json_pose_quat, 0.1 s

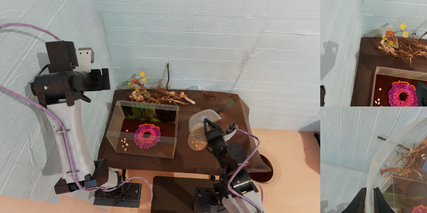R 245 -141 284, 94 33 -4, 5 -26 -97, 7. L 300 287 457, 72 7 -69, 11 -99 1, 90. Camera -101 28 914, 55 3 -84, 6 -100 0
{"right": {"position": [0.245, -0.141, 0.284], "rotation": [0.508, -0.639, 0.337, -0.470], "gripper": 0.007}, "left": {"position": [0.300, 0.287, 0.457], "rotation": [0.016, -0.918, -0.052, -0.393], "gripper": 0.090}}

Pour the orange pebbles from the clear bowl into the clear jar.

{"right": {"position": [0.245, -0.140, 0.295], "rotation": [0.519, -0.625, 0.330, -0.480], "gripper": 0.003}, "left": {"position": [0.301, 0.287, 0.457], "rotation": [0.016, -0.918, -0.052, -0.392]}}
